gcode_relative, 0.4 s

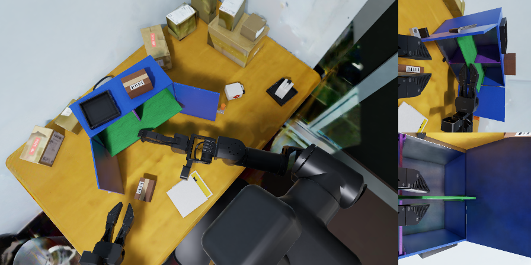R 505 -27 144, 87 49 0, 0 -1 100, 21. L 352 186 167, 54 -75 -38, -81 -58 0, 25. Camera 163 26 1028, 21 -22 -95, -73 -69 0

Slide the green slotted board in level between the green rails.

T1 G91 G1 X-25.4 Y-8.5 Z-0.3 A-0.4 B0.0 C-4.3 S0.0
T2 G91 G1 X0.0 Y0.0 Z0.0 A0.0 B0.0 C0.0 S25.0
